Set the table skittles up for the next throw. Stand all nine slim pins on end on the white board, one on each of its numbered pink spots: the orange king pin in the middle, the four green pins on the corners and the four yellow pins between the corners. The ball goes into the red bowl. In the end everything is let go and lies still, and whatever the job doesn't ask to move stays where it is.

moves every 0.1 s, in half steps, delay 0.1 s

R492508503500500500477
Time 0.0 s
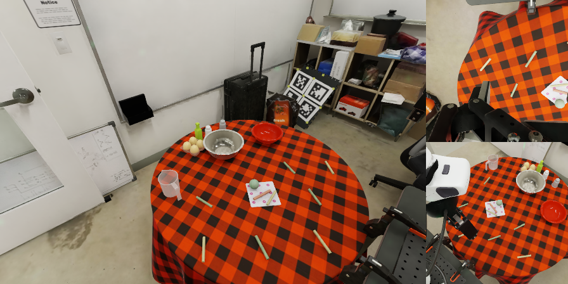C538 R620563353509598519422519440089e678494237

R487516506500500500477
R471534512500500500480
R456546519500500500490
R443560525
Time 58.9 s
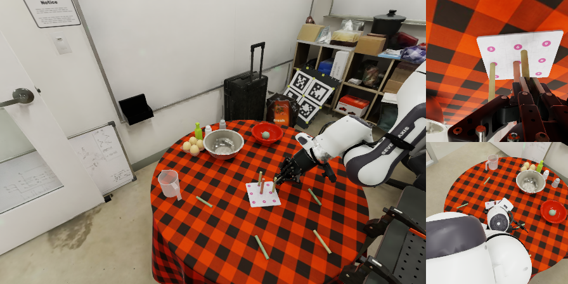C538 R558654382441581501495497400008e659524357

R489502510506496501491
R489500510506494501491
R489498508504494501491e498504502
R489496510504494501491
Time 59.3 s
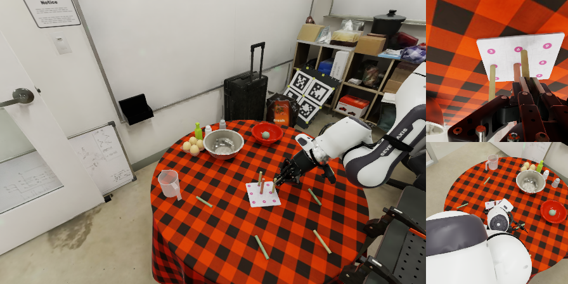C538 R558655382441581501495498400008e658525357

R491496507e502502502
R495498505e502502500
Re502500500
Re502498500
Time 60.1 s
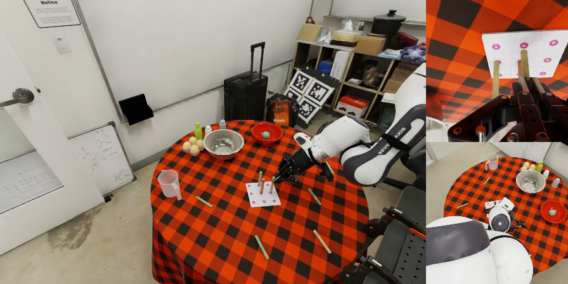C538 R556655383440580501497499400008e660526357

R499500496e488492498
Re488492498
Re488492498
Re488492498
Re488492498
Re488492498
Re488492498
Re488492498
Re488492498
Re488492498
R501504504e488498502
R499510508e490504503
R499510508e490506503
R497512508e488506504
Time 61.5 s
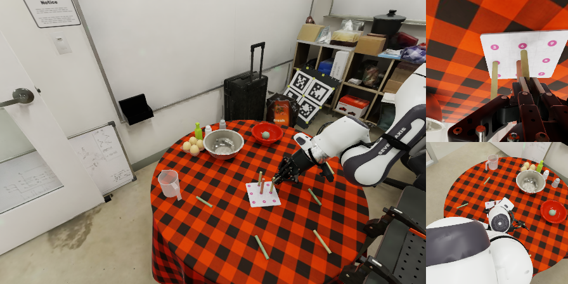C538 R557655383441580501497499400008e660526358

R497508507e488506504
R494506503e488504504
R496504503500502500531e488502502
R496504503500502500531
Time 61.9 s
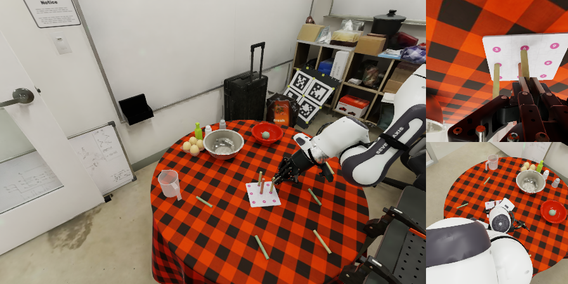C538 R557656384441581501498500400008e660527358

R496504503500502500531
R499504504500502500521
R507494505500502500511
R515482506
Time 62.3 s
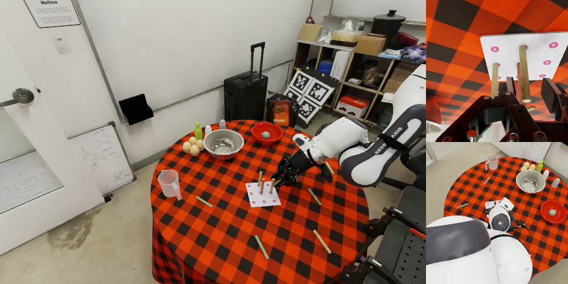C538 R556656383441581501497499400039e659527358

R524462498500502498500
R535444489497504496500
R532436467492512485500
R529436447484520474500
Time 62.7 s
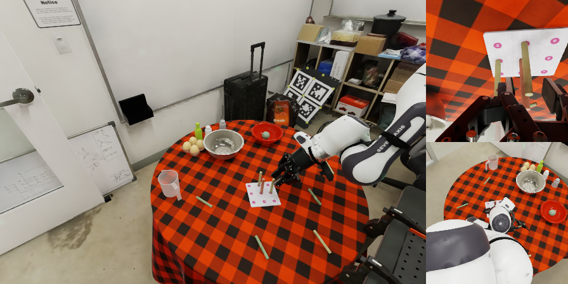C538 R557653384440580501496498400039e660525357

R515448435479526465500
R500458429478528459500
R490468431477530455500
R488476435477532455500
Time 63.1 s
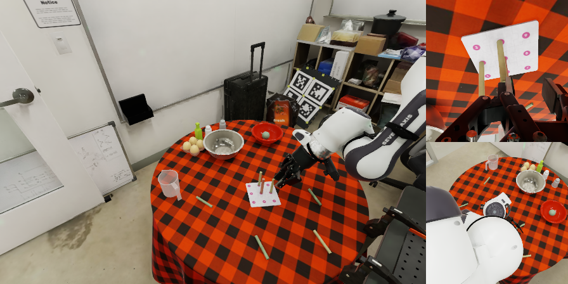C538 R556649376451587498483488402039e653513351

R489480441477534457500
R492484445477534457500
R494488446478534459500
R490490449480534459500
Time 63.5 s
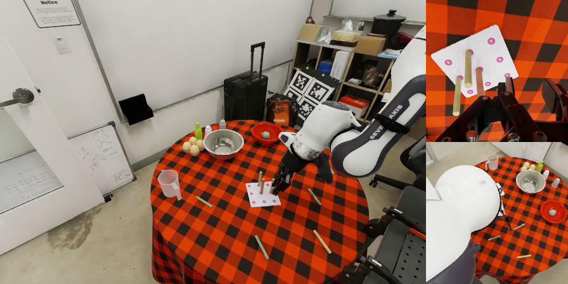C538 R551647365468594491465480408039e640503344

R485494452480534460510
R481496452480534460510e455492482
R477500455478534461508e456504490
R477504457478536461500
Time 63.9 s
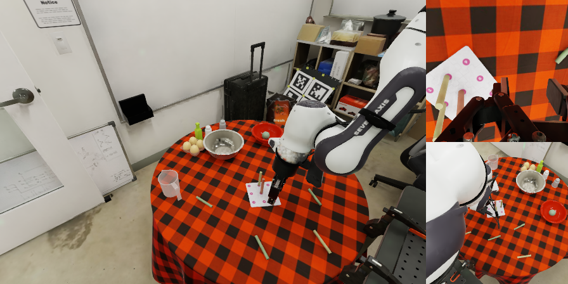C538 R548648356485597484447478418049e632501341

R473512457476536461500
R471520454476536463500
R469528456474534463500
R472536458474534463500
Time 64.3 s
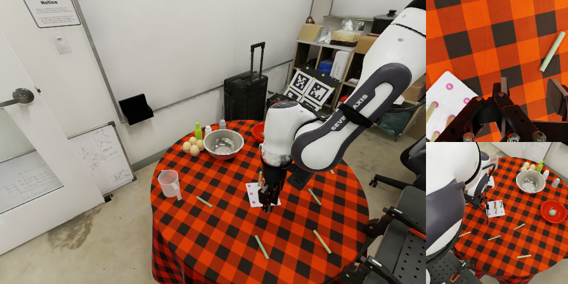C538 R544648348500596474431481430049e625503340

R472544462474536461500
R473548466474536461500
R473550468474536461500
R473552468474536461500
